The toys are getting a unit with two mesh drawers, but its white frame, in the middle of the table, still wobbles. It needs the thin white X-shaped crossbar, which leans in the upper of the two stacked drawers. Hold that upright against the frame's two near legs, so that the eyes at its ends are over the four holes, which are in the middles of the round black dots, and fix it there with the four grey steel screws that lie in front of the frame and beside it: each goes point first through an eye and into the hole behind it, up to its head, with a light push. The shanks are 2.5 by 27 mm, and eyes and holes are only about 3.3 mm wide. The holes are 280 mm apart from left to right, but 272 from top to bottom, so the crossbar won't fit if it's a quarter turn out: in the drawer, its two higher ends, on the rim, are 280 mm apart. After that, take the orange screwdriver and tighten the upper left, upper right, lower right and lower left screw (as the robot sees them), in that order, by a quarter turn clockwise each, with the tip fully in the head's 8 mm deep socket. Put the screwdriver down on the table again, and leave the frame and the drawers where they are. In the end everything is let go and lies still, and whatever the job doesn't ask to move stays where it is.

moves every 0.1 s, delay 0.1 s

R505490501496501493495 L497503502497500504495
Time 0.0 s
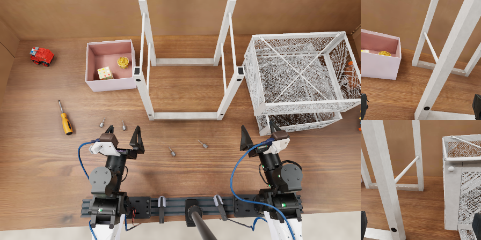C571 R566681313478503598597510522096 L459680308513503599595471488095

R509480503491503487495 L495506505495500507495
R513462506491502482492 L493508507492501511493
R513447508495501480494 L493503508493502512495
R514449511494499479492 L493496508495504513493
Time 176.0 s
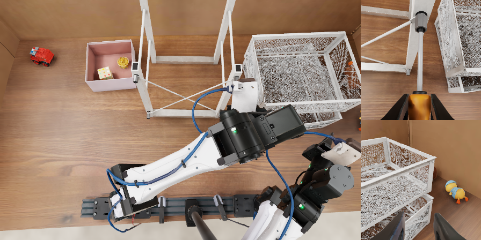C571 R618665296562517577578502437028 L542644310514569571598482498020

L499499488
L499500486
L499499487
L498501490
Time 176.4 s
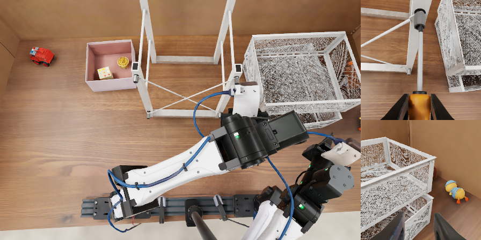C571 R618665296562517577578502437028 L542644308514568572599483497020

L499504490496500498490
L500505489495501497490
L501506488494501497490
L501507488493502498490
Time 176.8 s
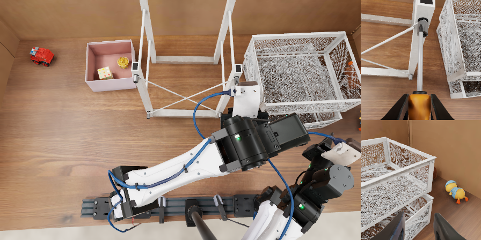C571 R618665296562517577578502437028 L542642309511565575599484499020

L501508489493502498490
L501509491494502499490
L502508493495502500490
L502506496497501500490
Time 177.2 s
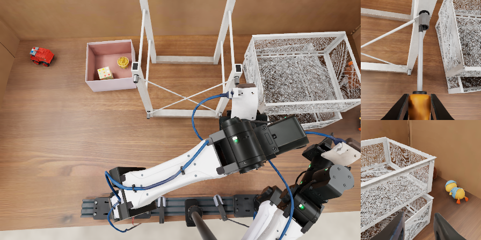C571 R618665296562517577578502437028 L541643306513567573598481499020

L502504498
L500503500
hold
hold
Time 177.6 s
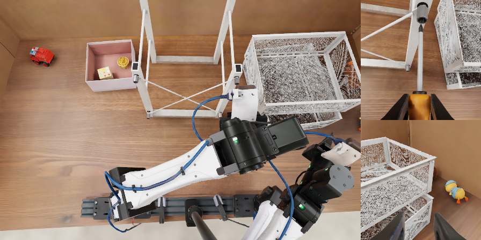C571 R618665296562517577578502437028 L542644305514569571598481499020

hold
hold
L505513494500499494490
L509525488500499487490
L507534488499498482490
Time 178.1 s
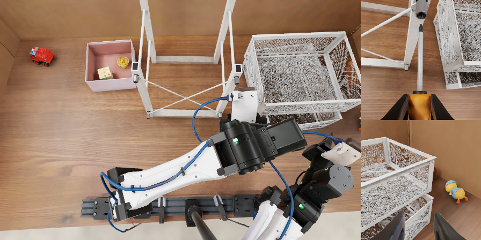C571 R618665296562517577578502437028 L543647305517568572597478499020

L501537491498498481490
L497530496498498485490
L497532498498498487490
L499535500498498485490
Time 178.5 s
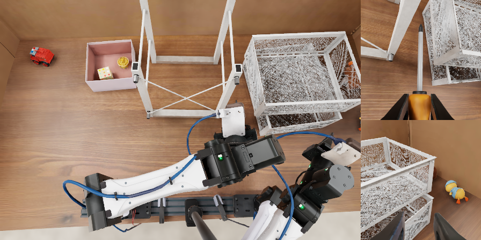C571 R618665296562517577578502437028 L545659302529563572591459500020

L498536500498498485490
L497539500497499485490
L498538501497499484490
L496536502497499486490
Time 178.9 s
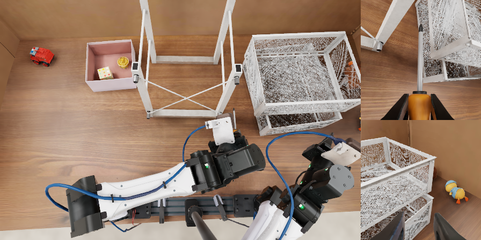C571 R618665296562517577578502437028 L546672301540557572582443500020

L497537502497499486490
L500538503498500484490
L500535503498500486490
L499538503498500487490
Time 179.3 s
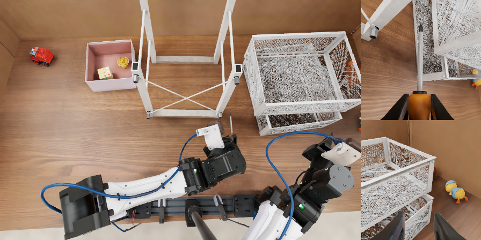C571 R618665296562517577578502437028 L546684301550549572570428501020

L502541503498500486490
L501546503497501489490
L498554502496502490490
L498549502497502489490
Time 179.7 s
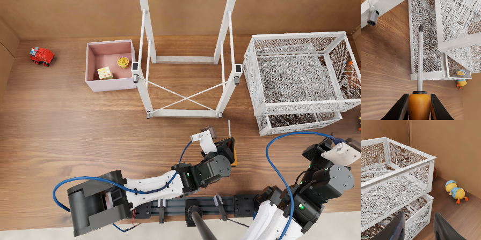C571 R618665296562517577578502437028 L546692301557538572556417499020

L497546500497502491490
L497536500496502496490
L494528503497502496490
L494520507498502493490
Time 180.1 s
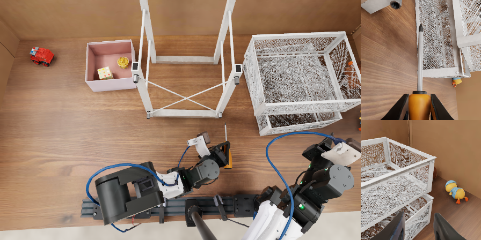C571 R618665296562517577578502437028 L546705301563530571543410499020

L492522507498502494490
L492524506498502497490
L494519504498502497490
L496517504498502497490
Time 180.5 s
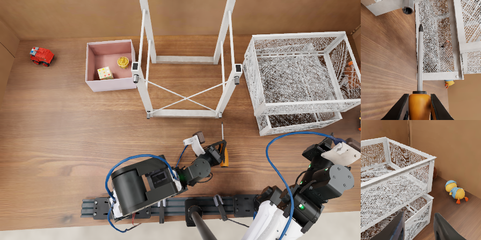C571 R618665296562517577578502437028 L543709303566524571535406499020

L497514503498502498490
L498512505
L499508508
L500506509
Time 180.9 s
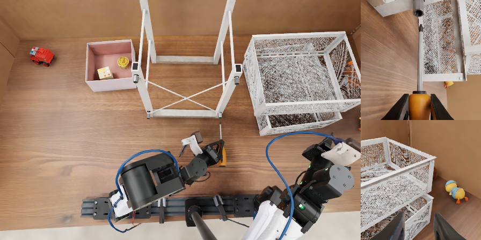C571 R618665296562517577578502437028 L542711304567523571533406499020

L501505507
L502505504
L503505503
L502505504
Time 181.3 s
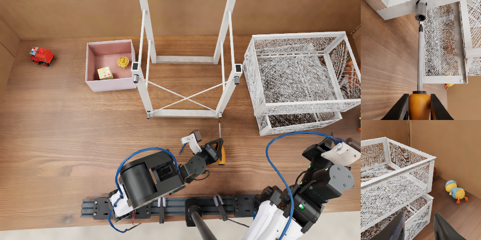C571 R618665296562517577578502437028 L541711305567523571533406500020

L502504504
L503501504
L504498502
L503498502
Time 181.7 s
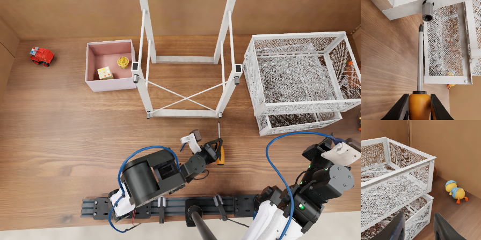C571 R618665296562517577578502437028 L541713305567525570534406501020

L502498501
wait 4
L500499501
L499498502
L499498503
L500498504
